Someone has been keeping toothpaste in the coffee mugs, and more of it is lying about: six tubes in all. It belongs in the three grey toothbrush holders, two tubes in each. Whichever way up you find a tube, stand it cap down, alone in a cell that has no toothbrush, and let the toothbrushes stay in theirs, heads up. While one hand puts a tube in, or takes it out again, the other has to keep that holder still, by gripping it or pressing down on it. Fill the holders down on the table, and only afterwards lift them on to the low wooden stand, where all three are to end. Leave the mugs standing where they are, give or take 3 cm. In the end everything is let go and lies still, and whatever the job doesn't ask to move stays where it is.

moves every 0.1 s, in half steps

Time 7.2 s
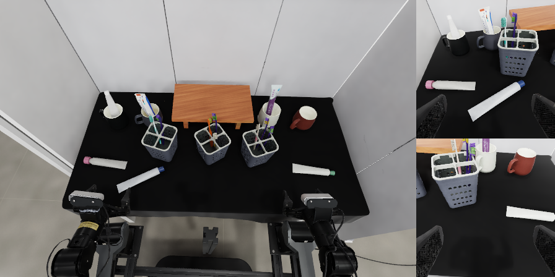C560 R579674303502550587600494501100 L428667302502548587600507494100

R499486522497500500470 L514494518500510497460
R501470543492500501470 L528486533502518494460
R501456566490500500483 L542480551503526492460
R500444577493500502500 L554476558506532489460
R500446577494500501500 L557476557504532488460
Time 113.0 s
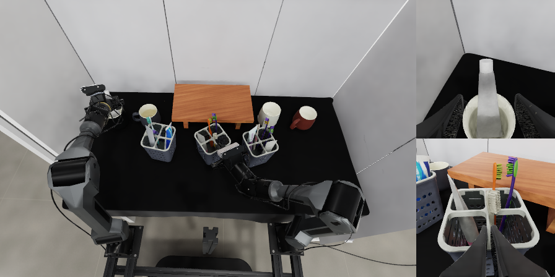C560 R514685351458531585589498545003 L397683400475561575595500532059

R501512498 L490534520
R501512498 L493530522
R501512498 L492524524501498498500
R501512498 L491522526
R501512498 L491520523
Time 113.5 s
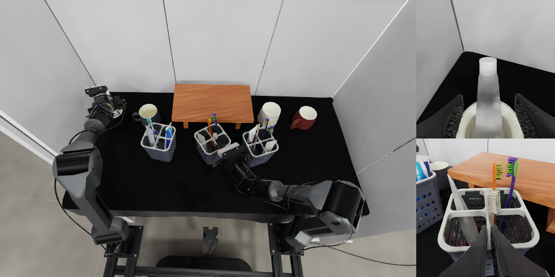C560 R514685351458531585589498545003 L395690405474561575594499533059

R501512498 L491514518
R501512498 L494510515
R501512498 L494508515
R501512498 L496506509
R501512498 L496506509
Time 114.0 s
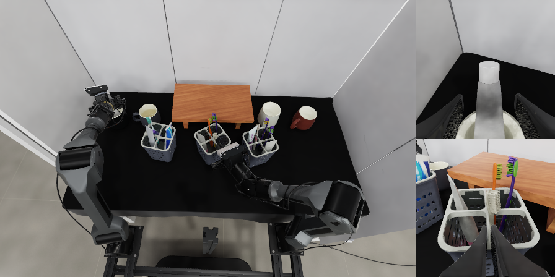C560 R514685351458531585589498545003 L394692408474561575594499534059

R501512498 L496508509
R501512498 L496508509502500501500
R501512498 L496504505
R501512498
R501512498 L497500500500498500460
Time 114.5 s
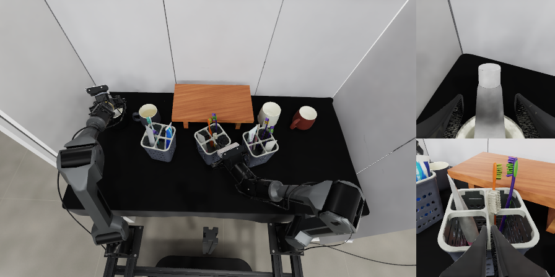C560 R514685351458531585589498545003 L393693409474561575594499534052

R501512498 L498500499500498500460
R501512498 L498500499500500500460
R501512498 L498500499500500500474
R501512498 L500500500499500502476
R501512498 L500500500500500500476
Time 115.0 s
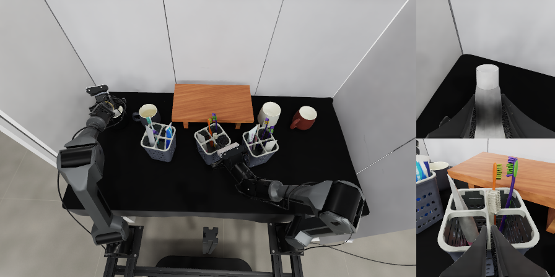C560 R514685351458531585589498545003 L393693409474560575594499534024

R501512498 L500500500500500500476
R501512498 L501502498
R501512498
R501512498 L500500500
R501512498
R501512498
R501512498
R501512498
R501512498
R501512498 L499486502
R501512498 L496470505500498503490
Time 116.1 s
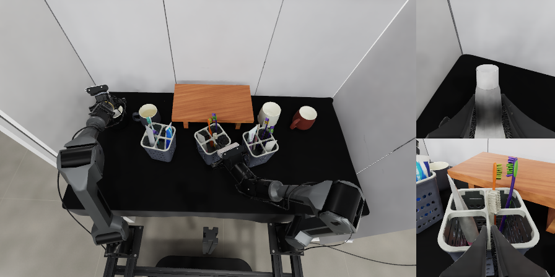C560 R514685351458531585589498545003 L393692409474560575594499533024

R501512498 L493442510
R501512498 L490422513
R501512498 L490392517
R501512498 L490368520
R501512498 L492374504495500494490
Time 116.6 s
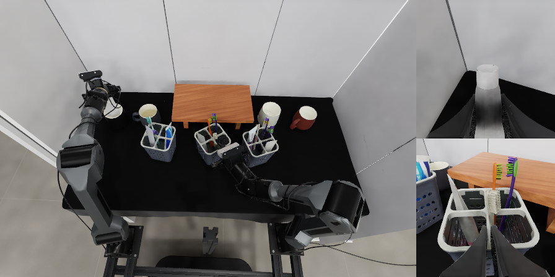C560 R514685351458531585589498545003 L391676414472560575594500534024

R501512498 L492392487487500490490
R501512498 L498458456475498487490
R501512498 L502510434466496485490
R501512498 L504532441470496487490
R501512498 L505540436470496487490
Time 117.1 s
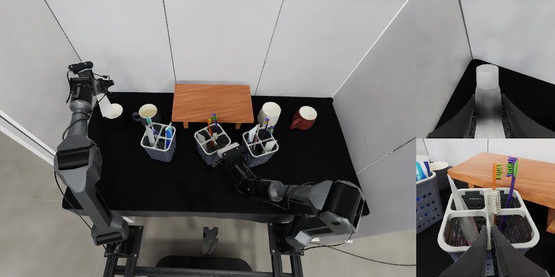C560 R514685351458531585589498545003 L390670407476574563593500537024

R501512498 L506544432471496486490
R501512498 L506542432472496487490
R501512498 L508544429471496486490
R501512498 L509546427471496486490
R501512498 L509546427471496486490
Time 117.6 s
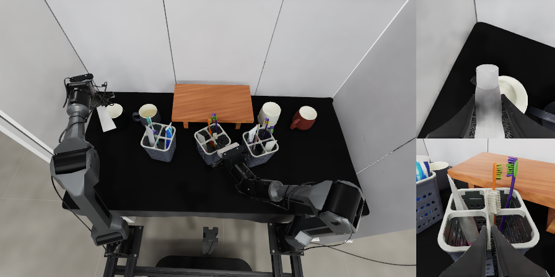C560 R514685351458531585589498545003 L391680394481587546592499539024

R501512498 L508548426471496486490
R501512498 L509548424471496486490
R501512498 L509548424471496486490
R501512498 L510548423471496486490
R501512498 L510550423471496486490
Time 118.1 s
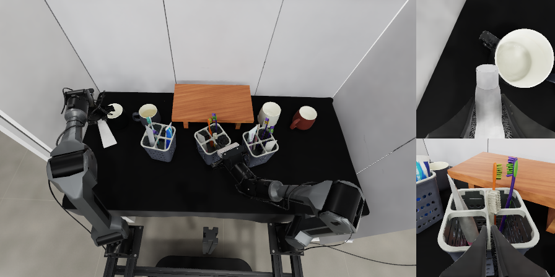C560 R514685351458531585589498545003 L391691380488596526591500542024

R501512498 L510550423471496486490
R501512498 L510552423471496486490
R501512498 L507552423471496486490
R501512498 L507554423471496486490
R501512498 L506536445478496489490
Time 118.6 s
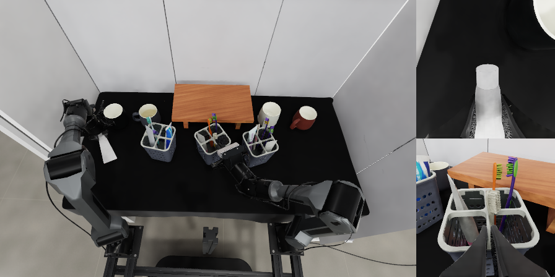C560 R514685351458531585589498545003 L392702366495600508590501545024

R501512498 L502538454482496491490
R501512498 L499544462484496491490
R501512498 L497552460484498491490
R501512498 L499542467488498493490
R501512498 L503536482494498495490
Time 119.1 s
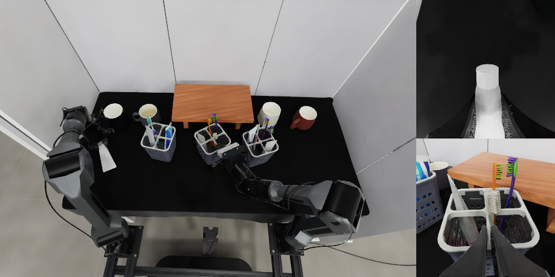C560 R514685351458531585589498545003 L391709359499600498589501546024

R501512498 L504532495
R501512498 L503532500
R501512498 L504530498
R501512498 L504522498
R501512498 L504520498
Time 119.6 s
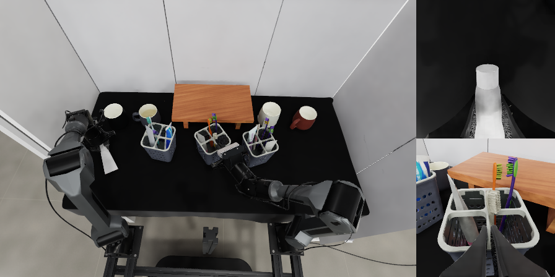C560 R514685351458531585589498545003 L391714359500600498589501546024

R501512498 L504520498
R501512498 L504524495
R501512498 L504524495
R501512498 L504518495
R501512498 L505512496
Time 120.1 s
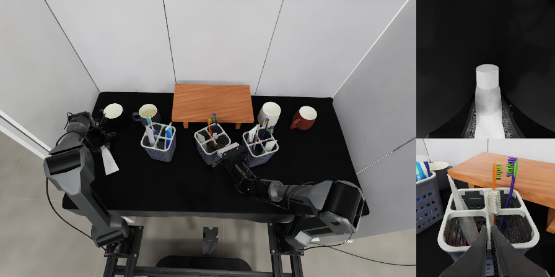C560 R514685351458531585589498545003 L391717359500600498589501546024

R501512498 L505508496
R501512498 L504508495
R501512498 L505506496
R501512498 L505506496
R501512498 L504506495
R501512498 L502504497
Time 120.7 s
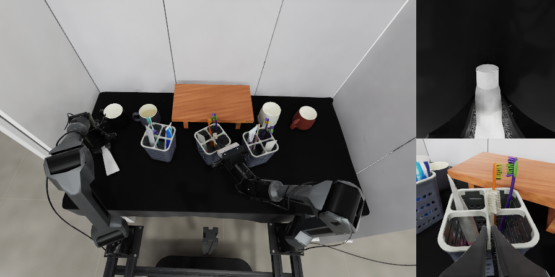C560 R514685351458531585589498545003 L391717358500600498589501546024

R501512498
R501512498
R501512498
R501512498 L500500500500500500535
R501512498 L500500500500500500535
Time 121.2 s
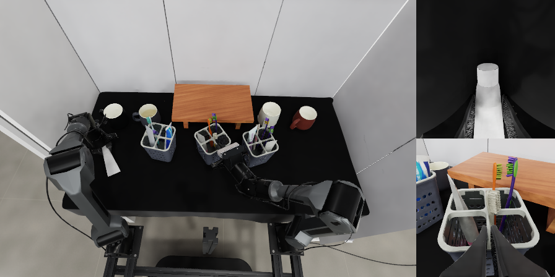C560 R514685351458531585589498545003 L392718358501600498589501546040

R501512498 L500500500500500500528
R501512498 L500500500500500500508
R501512498
R501512498
R501512498
R501512498
R501512498
R501512498 L500472500
R501512498 L498444499
R501512498 L504422501510504500500
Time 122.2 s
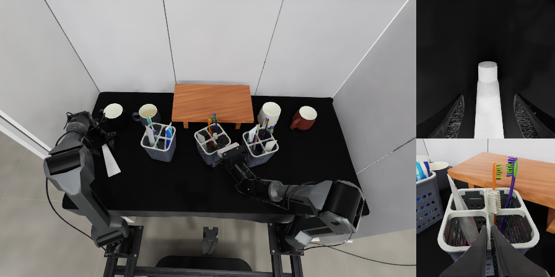C560 R514685351458531585589498545003 L391715358501600498589500546058

R501512498 L511408498521506498500
R501512498 L511432496534508501500
R501512498 L507464490542508501500
R501512498 L503490492548508503518
R501512498 L500496497551508505518
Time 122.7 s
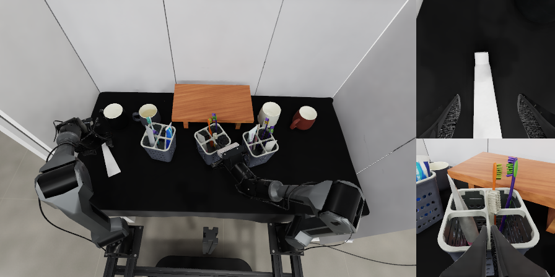C560 R514685351458531585589498545003 L393706356502598522590489541071

R501512498 L501496498550506510509
R501512498 L504494498550504512500
R501512498 L508490493549500518500
R501512498 L510486490548498523500
R501512498 L511478486543494527500
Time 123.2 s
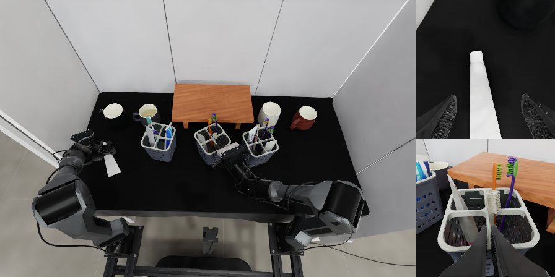C560 R514685351458531585589498545003 L396707352494586551592484536075

R501512498 L513472482539492529500
R501512498 L515464479531490528500
R501512498 L516460475526490529500
R501512498 L514460468525490526500
R501512498 L509468477514492518500
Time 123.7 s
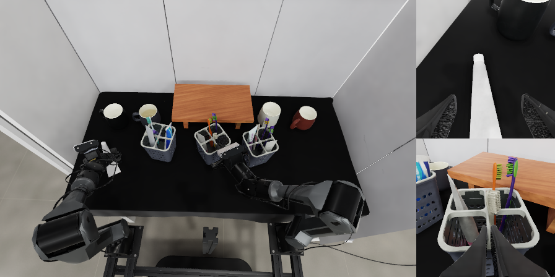C560 R514685351458531585589498545003 L399702346476571566592494539075

R501512498 L509466482511490516500
R501512498 L509472484504492511500
R501512498 L509486477498492509500
R501512498 L509504472494492505500
R501512498 L511510476495494504500
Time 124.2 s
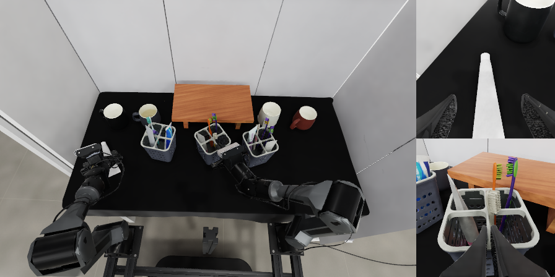C560 R514685351458531585589498545003 L400699342468569565589499545075

R501512498 L509508484498496503500
R501512498 L508504489499498502500
R501512498 L508500493
R501512498 L504502501
R501512498 L504506505501504498500
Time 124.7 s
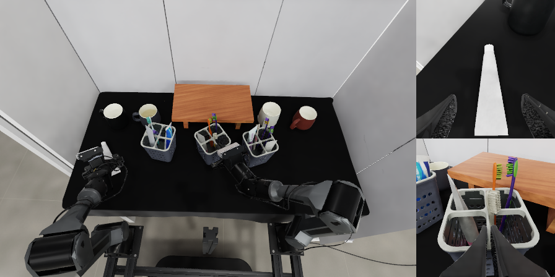C560 R514685351458531585589498545003 L400701340465570563588501548075

R501512498 L503508510
R501512498 L506508509500506497500
R501512498 L510506507500506497500
R501512498 L511504506500506497500
R501512498 L509502504
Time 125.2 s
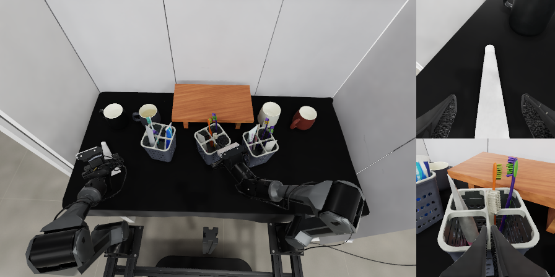C560 R514685351458531585589498545003 L400702340465570563588501548075

R501512498 L509502504
R501512498 L509502504
R501512498 L506500505
R501512498 L505500504
R501512498
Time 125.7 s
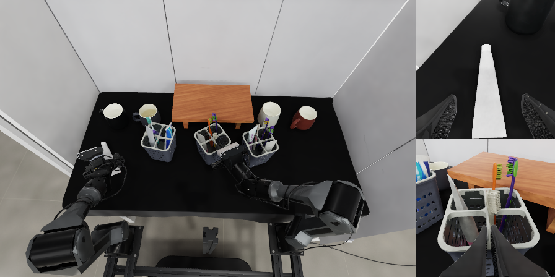C560 R514685351458531585589498545003 L401702340467570563589500546075

R501512498
R501512498
R501512498 L500510500497500500500
R501512498 L500520500
R501512498 L498534499496496499500
R501512498 L500542497496494499500
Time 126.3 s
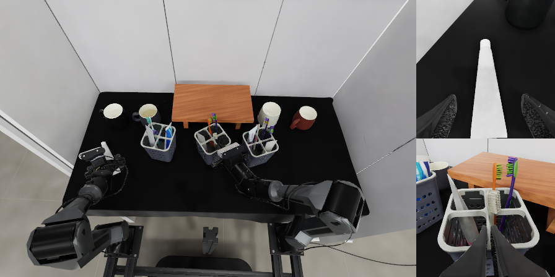C560 R514685351458531585589498545003 L401706341468572562589500546075

R501512498 L498544496
R501512498 L497538498
R501512498 L494526501
R501512498 L496520502
R501512498 L494516501
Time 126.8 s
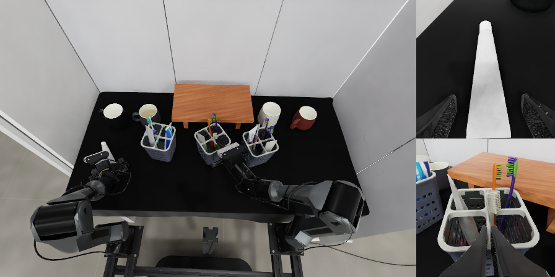C560 R514685351458531585589498545003 L402714340468574559589501547075

R501512498 L494514501
R501512498 L494510501
R501512498 L493508502
R501512498 L496510502
R501512498 L496508502506498502500
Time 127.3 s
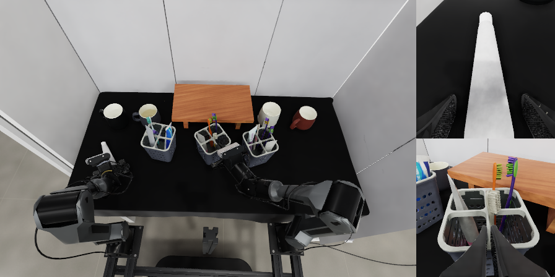C560 R514685351458531585589498545003 L401717340468574559588501547075

R501512498 L494502501506498502500
R501512498
R501512498 L497502498
R501512498 L497502498
R501512498 L495502496502498501460
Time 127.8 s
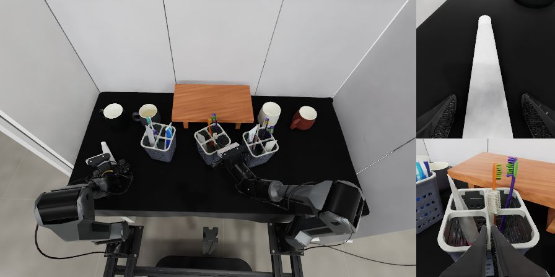C560 R514685351458531585589498545003 L401717341468572561588500547069

R501512498 L496502495500498500460
R501512498 L498502496500498500460
R501512498 L498502496500498500460
R501512498 L498502496500498500460
R501512498 L500502497500500500460
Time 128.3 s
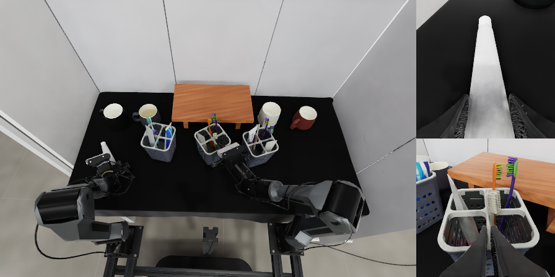C560 R514685351458531585589498545003 L401717341467572561588501547045

R501512498
R501512498
R501512498
R501512498
R501512498
R501512498
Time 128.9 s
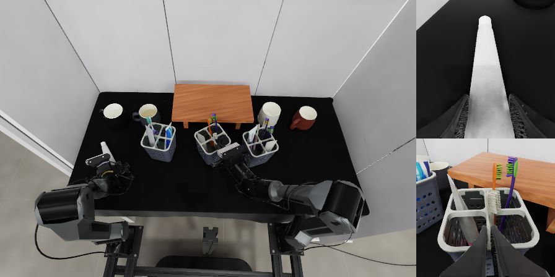C560 R514685351458531585589498545003 L401717340467572561588500547045

R501512498
R501512498
R501512498 L501482498
R501512498 L500466497
R501512498 L501452498
R501512498 L498440506503502502490
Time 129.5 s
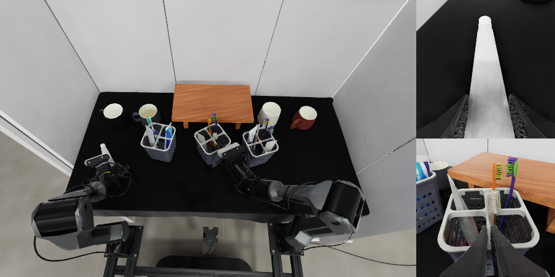C560 R514685351458531585589498545003 L401715338468574559588502547045

R501512498 L501424523512502497490
R501512498 L506414532517500490490
R501512498 L516410546527500477490
R501512498 L524410555531502468490
R501512498 L529408559536500462490
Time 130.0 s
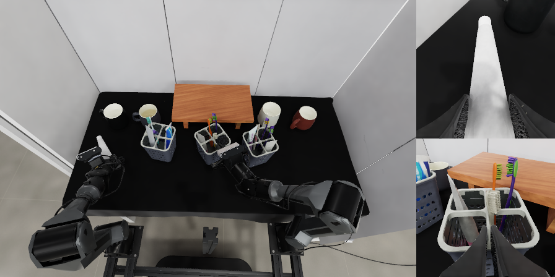C560 R514685351458531585589498545003 L403704342475572565586486548045

R501512498 L532402561535502459490
R501512498 L534396558534500458490
R501512498 L535390553531500455490
R501512498 L535386543525500456490
R501512498 L536380539523500455490
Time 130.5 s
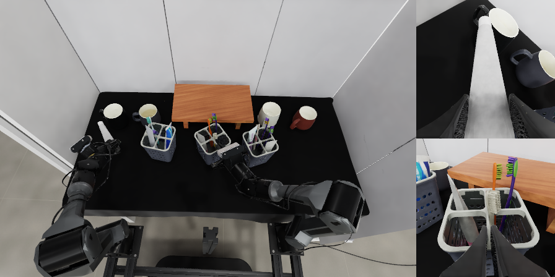C560 R514685351458531585589498545003 L409689351495564576574451546045

R501512498 L539374531521498455490
R501512498 L543370527518498456490
R501512498 L551370518514498454490
R501512498 L556372512512500454490
R501512498 L566378504507500453490
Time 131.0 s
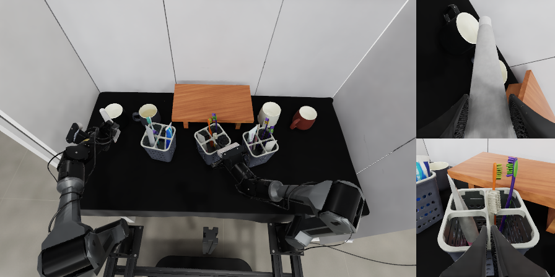C560 R514685351458531585589498545003 L417669356513558580551427545045

R501512498 L574384500504502454490
R501512498 L584392495502504454490
R501512498 L589398491499506454490
R501512498 L594404487496506455490
R501512498 L595408486496506455490
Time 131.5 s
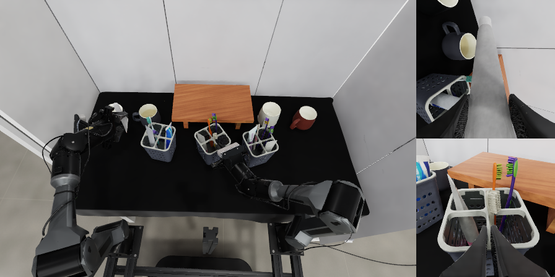C560 R514685351458531585589498545003 L432654356532555577522417551045

R501512498 L595414483493506455490
R501512498 L593418479491506456490
R501512498 L591424478488508456490
R501512498 L591430478485508456490
R501512498 L588438478483508460490
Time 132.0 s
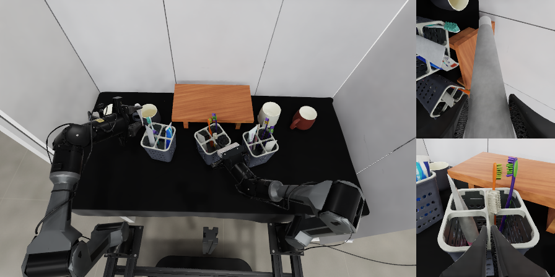C560 R514685351458531585589498545003 L450644353550552570497421561045

R501512498 L587442477481508459490
R501512498 L585446476478508459490
R501512498 L585448473477506461490
R501512498 L586448474475506459490
R501512498 L585448473475506459490
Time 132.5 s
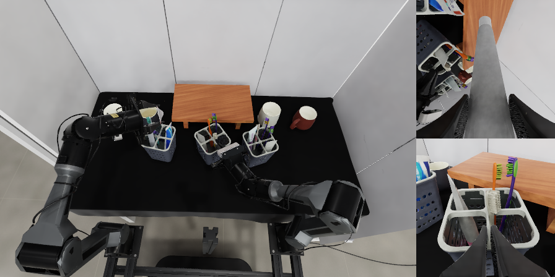C560 R514685351458531585589498545003 L466638349564550559479438576045

R501512498 L582454473473508460490
R501512498 L583456472471508461490
R501512498 L581462471469506462490
R501512498 L580464472467506463490
R501512498 L578470475466504465490
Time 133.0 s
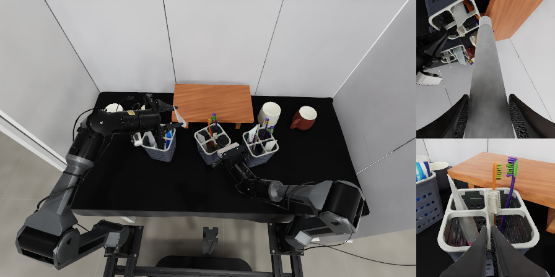C560 R514685351458531585589498545003 L481637345576547545468466589045

R501512498 L577474477465504467490
R501512498 L573488482465500469490
R501512498 L568498488464496471490
R501512498 L550514497474494478490
R501512498 L532528501482496487490
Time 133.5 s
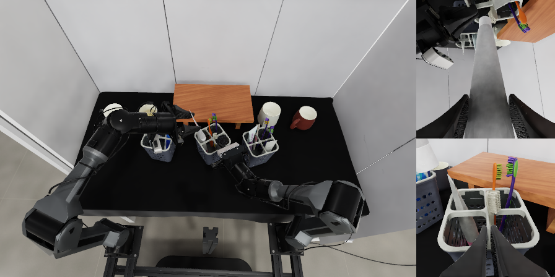C560 R514685351458531585589498545003 L494642343581547534463496593045

R501512498 L520528503492496491490
R501512498 L515520504498498493490
R501512498 L512504501502498494490
R501512498 L511498498506500495490
R501512498 L510494497508502493490
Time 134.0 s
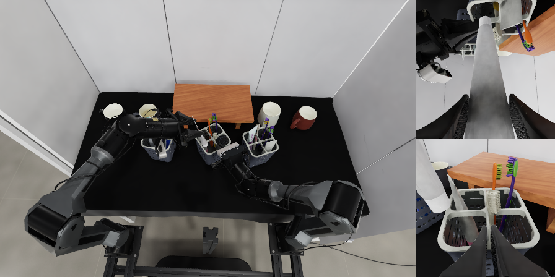C560 R514685351458531585589498545003 L495650344581549533461502592045

R501512498 L510494497508502493490
R501512498 L510490497508502493490
R501512498 L507490500509500494490
R501512498 L507492500509500494490
R501512498 L507492498509502494490
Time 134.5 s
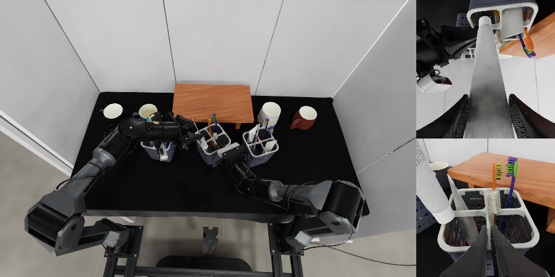C560 R514685351458531585589498545003 L495654344581548534461502592045

R501512498 L507484498506502495490
R501512498 L507478498506502495490
R501512498 L506474499506500495490
R501512498 L506474499506500495490
R501512498 L507474498506502495490
R501512498 L508474499506500495490
R501512498 L506476499506500495490
R501512498 L506478499506500495490
